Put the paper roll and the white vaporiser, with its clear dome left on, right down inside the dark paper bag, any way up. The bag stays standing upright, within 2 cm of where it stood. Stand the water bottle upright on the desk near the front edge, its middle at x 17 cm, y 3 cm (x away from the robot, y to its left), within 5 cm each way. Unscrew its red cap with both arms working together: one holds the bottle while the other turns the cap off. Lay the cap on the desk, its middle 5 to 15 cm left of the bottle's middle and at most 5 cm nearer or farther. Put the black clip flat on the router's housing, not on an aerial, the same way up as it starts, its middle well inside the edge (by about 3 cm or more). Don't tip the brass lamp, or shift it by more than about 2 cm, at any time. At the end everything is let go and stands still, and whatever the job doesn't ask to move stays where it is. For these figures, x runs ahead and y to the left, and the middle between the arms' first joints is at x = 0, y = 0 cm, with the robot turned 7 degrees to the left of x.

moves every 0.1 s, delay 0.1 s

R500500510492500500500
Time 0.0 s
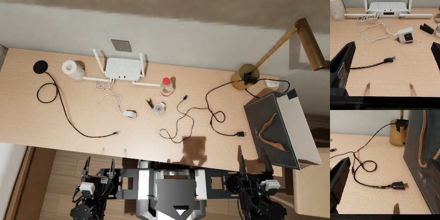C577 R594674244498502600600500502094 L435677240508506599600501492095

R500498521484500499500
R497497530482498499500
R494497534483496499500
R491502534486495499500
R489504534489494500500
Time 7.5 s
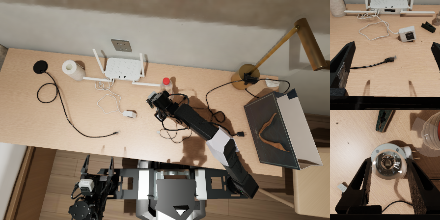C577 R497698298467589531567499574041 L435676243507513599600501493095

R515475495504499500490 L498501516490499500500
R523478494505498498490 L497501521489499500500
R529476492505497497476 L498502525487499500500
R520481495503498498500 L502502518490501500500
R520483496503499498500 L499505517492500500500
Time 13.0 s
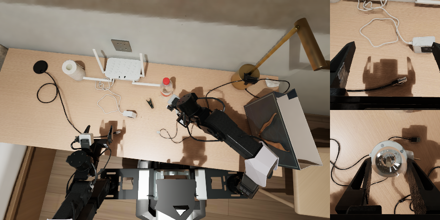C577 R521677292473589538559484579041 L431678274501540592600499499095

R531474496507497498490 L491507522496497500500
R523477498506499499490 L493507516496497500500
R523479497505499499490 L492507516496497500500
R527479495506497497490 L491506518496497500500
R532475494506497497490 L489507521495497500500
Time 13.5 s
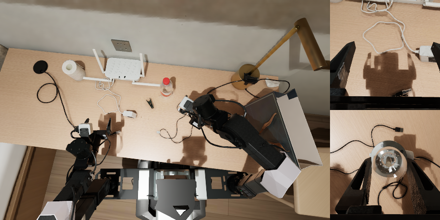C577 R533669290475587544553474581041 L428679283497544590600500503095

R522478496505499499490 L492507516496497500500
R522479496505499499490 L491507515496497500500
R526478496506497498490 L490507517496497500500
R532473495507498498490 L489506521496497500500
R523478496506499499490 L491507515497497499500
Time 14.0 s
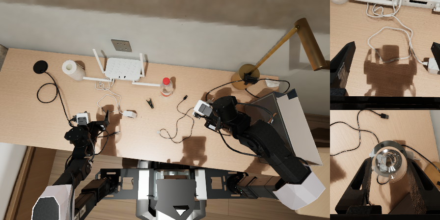C577 R546659289478584549547465581041 L424681292494548588600500507095

R522480495505498499490 L491507515497497499500
R526477496506497498490 L489507517496497500500
R531472495508498498490 L487506520496497500500
R522476496507499500490 L490507514496497500500
R522478496506499500490 L489507514496497499500
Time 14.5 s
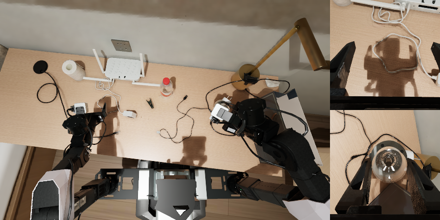C577 R558650287479581555541456580041 L420682300491551585599500510095

R526477496506497498490 L487506517496497499500
R531474495507498498490 L485506521496496499500
R533473495508498499490 L482508525495496499500
R534475495508498498490 L479510529494495499500
R536479495508499497490 L476511530494495499500
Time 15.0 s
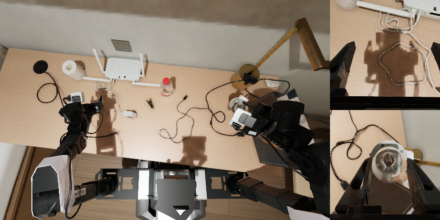C577 R571641285478577560533448579041 L414683310488556582599500515095

R536481495509498497490 L475512530494495499500
R538485494509498497490 L473512529494494499500
R539488494508499497490 L473511529494495499500
R540492495508500497490 L473511528494495498500
R540495495508499497490 L471512527494495498500
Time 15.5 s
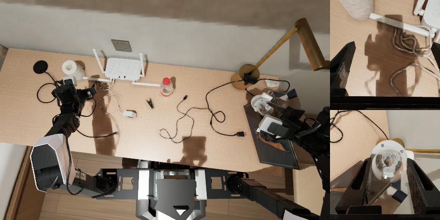C577 R588635283477570568524436573041 L403685324483563576598500522095

R540497495508499496490 L471512526494495498500
R541498495507500496490 L470512526494495498500
R540500495506500497490 L470512526494495498500
R540500496506500497490 L468513525494495498500
R536499496506499497490 L470513522495496498500
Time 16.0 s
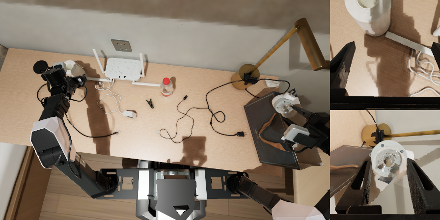C577 R607634281476562575515426566041 L391687337479569570596500528095

R530498496505499497490 L473513518496496498500
R524498497504500498490 L478512514496496499500
R513497498503500499490 L486510508497497499500
R510497498503499499490 L493508503
R509497498504498498490 L497505499
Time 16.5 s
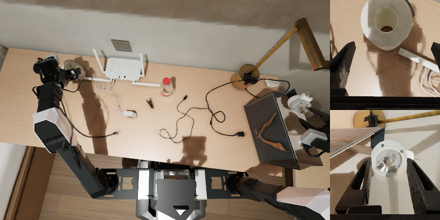C577 R619634279476557579510421560041 L382690344478572565595500533095

R510498499 L498502499
R508498499 L498501499
R506497499502499499490 L498501499
R506496499503499499490
R506497499503499499490
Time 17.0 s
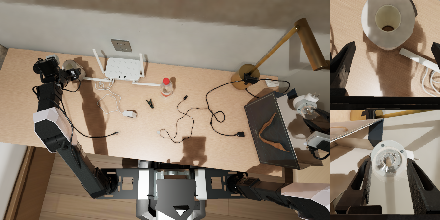C577 R624635279476556580509419559041 L381691344478573565594499533095

R506497500
R503497500
R500497500
R497497500
R497497500
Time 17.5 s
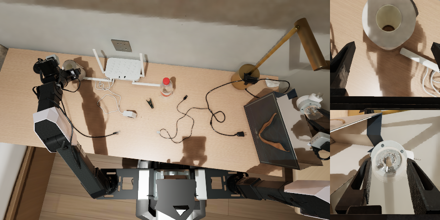C577 R627635279477554580508419557041 L381691344478573565594499533095

R497497500
R497497500
R497498500
R498498500
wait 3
R499514498494498499490 L495505507502500501500
R498527496488497498490 L490511514503500501500
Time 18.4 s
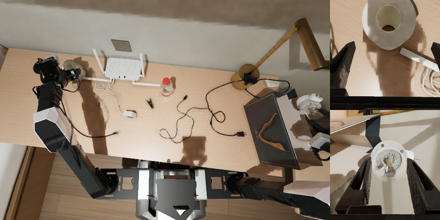C577 R626634279477555580506418557041 L381691344478572565594499533095

R496535494484496499490 L489518518
R496535494484496499490 L491522518
R497534493484496499490 L493524518
R498534491484496498490 L494525518
R499534490483496498490 L497518511500500500460
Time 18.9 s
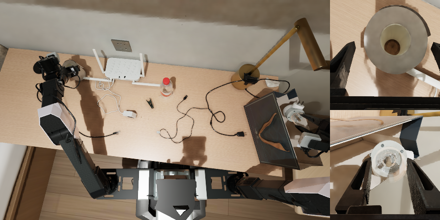C577 R625650275476574562499436577041 L376697352476570567594500534095

R500534490483496498490 L500512505500500500460
R500532487484496499490 L502505501499500500460
R500531484484496500490 L502502500499500500460
R500529480484497500490 L501504499499500500460
R499528478485497501490 L501503500499500500460
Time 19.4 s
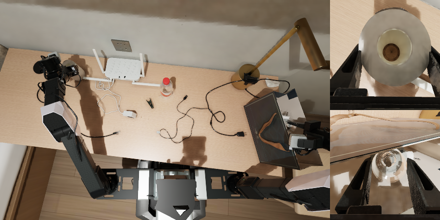C577 R626666269475589538492459591041 L375700354476570568594499534069

R498528478484496501490
R499529480483496501490 L501503499
R499519489490497501490 L501502500
R499518493490498500490
R500519493489497498490
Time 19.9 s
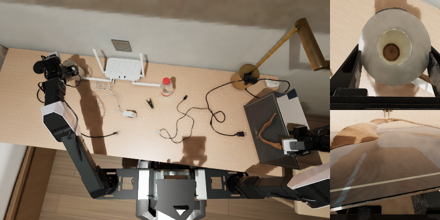C577 R626677261473595516488481597041 L375700354476570567594500534069

R500520493489496498490
R500513495492498499490
R499510496493499500490
R500510496494498499490
R500511496494498499490
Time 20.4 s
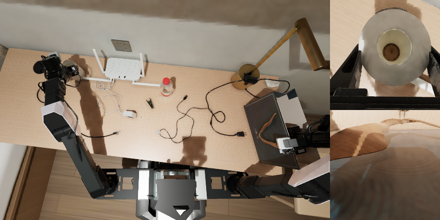C577 R626684259475597502484494598041 L375700354476570567594500534069

R500510496494498499490
R500509496494498500490
R500508496494499500490
R500509496494499499490
R500507497496499499490
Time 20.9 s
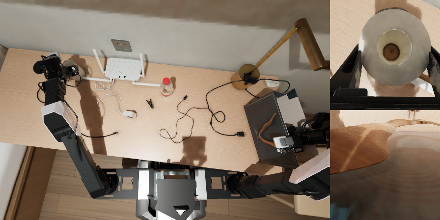C577 R626688257476597494482502598041 L375700354476570567594500534069

R499504497
R500502497
R500501497
R500501497
R500501497
R500501498
R500501498
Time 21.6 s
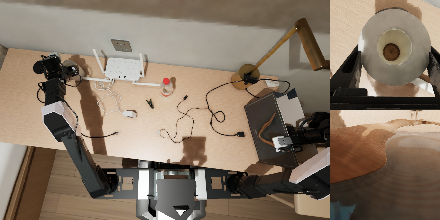C577 R626689257477597492481503598041 L375700354476570567594500534069

R500501498
hold
hold
R500501499499500500519
R500501499499500500519
R500501499499500500516
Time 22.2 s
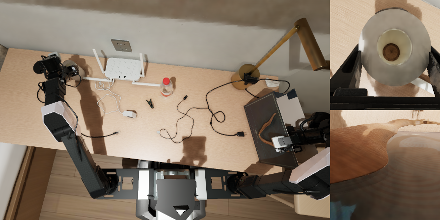C577 R626689257477597492481504598050 L375700354476570567594500534069

hold
hold
hold
hold
R499489503507501502500
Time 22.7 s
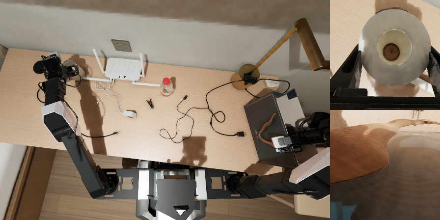C577 R626689257478597491481504598058 L375700354476570567594500534069

R499477506513503503500
R498467509518505503500
R501464511520505501500
R501465515520505501500
R501466519519505500500
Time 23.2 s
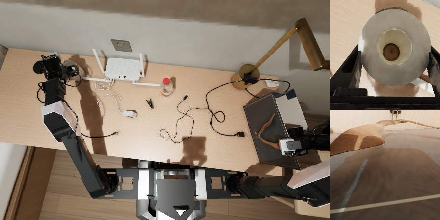C577 R625678260472595513486482597058 L375700354476570567594500534069

R501465524519504499500
R501464527520504498500
R505463523520503496500
R509462517520502494500
R513462511519502492500
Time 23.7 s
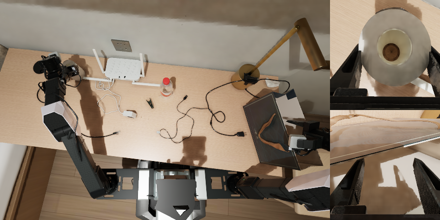C577 R626662271476586545493452587058 L375700354476570567594500534069

R514461507519502491500
R514460506519502491500
R515460505519502491500
R509474503512501494500
R504488501505501496500
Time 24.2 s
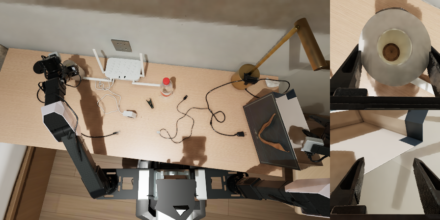C577 R632647273486574566489433573058 L375700354476570567594500534069

R500494502503500498500
R499495502
R498495501
R498496501
R499496501
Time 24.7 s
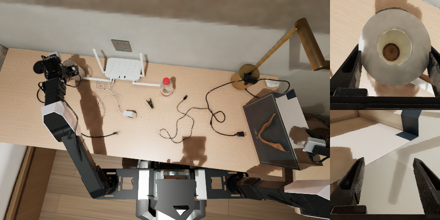C577 R633646273488573568488431572058 L375700354476570567594500534069

R499497501
hold
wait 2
R485487504503499501500 L499477493502500500490
R470474508506498503500 L498455486503500500490
R466477506505497503509 L508448483504501499490
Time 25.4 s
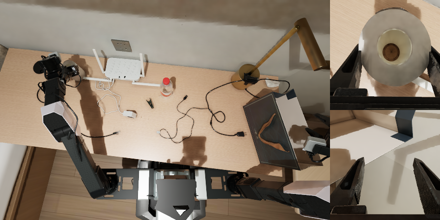C577 R630642274487570570489429569058 L376699353477571566594499534069

R472487503502497504509 L515447487506501498490
R476494502500497506505 L523451488505502496490
R485498501500498504500 L517465492504501498490
R484499501499498505511 L519469492504501498490
R480500500499499507511 L525470490503501496490
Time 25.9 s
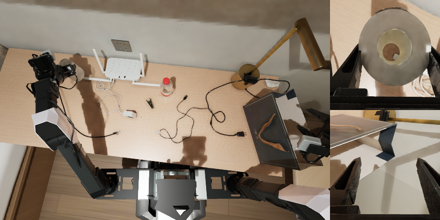C577 R618637276480566572492426566069 L383684346481571568594493533069

R476500500499498508506 L530465489503502495490
R483500500499498505500 L522468493504502497490
R483501500499497505509 L521469492505502497490
R480502501498498507509 L525469489504502495490
R477502501498497508505 L531465487503502495490
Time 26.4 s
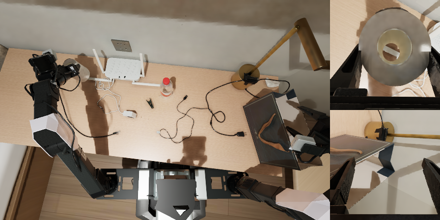C577 R609636276471565570499426568083 L394676342489572568594485531069

R483501500499497505500 L522470492504502497490
R482502501498498507506 L522469493505502497490
R477503502496497509506 L525470490504502495490
R475503501497496509500 L527469488503502495490
R472505502495495512500 L529467489504502495490
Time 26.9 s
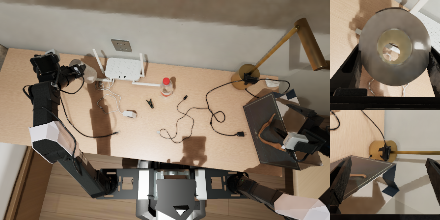C577 R599636277460563567507429570091 L406668337497573568593476529069

R467506503493494515500 L531468488505503494490
R465508505492494516500 L533471486504504492490
R465509505491493516500 L533473485504503491490
R464509504491493516500 L534477485504503490490
R465509504491493516500 L536480484504504490490
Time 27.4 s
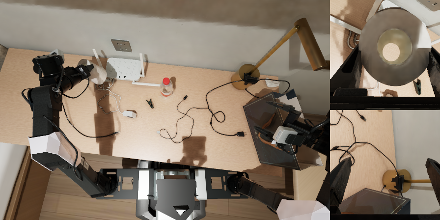C577 R583638279439556556519442579091 L420659331510571570589463525069

R465510504492493516500 L536482483504504489490
R465510504491493517500 L536483483504504488490
R465510503491493516500 L535484483505504488490
R466510504491493516500 L536485482505505488490
R466510504492493516500 L536486481504505487490
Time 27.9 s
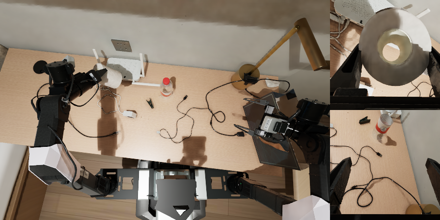C577 R566641282419542541525462589091 L437656325528566570580444520069

R466510503492493516500 L536486482504504487490
R465510502492493516500 L535486482505504487490
R465510503492494516500 L536487482505505487490
R466511503492494516500 L535487481504505487490
R466512502493493516500 L536487481504505487490
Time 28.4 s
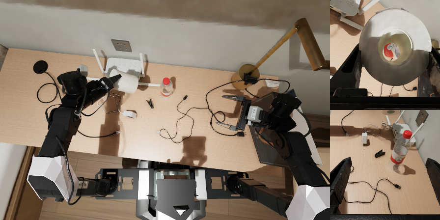C577 R549643285406520528525484595091 L455654317547556569566426514069

R466514503492493516500 L536487482504504487490
R465514503492493516500 L536488481504505487490
R478511501495496509500 L536488481504505487490
R490509500498498503500 L535489481504505487490
R498503500 L535488481504505487490
